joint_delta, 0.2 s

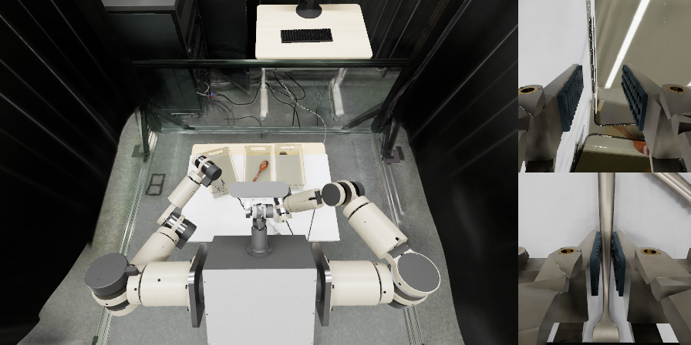R joints 34 118 117 57 -91 27 73, 350 -46 18, 30 17 -94, 49 -87 0, 8. L joints -23 108 -53 -46 -34 98 -150, 495 184 101, 9 -19 -98, 96 29 4, 31. Camera -92 -6 1303, 48 1 -87, 0 -100 -1

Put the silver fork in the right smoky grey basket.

R502499500502500499501492 L500500500500500500500501
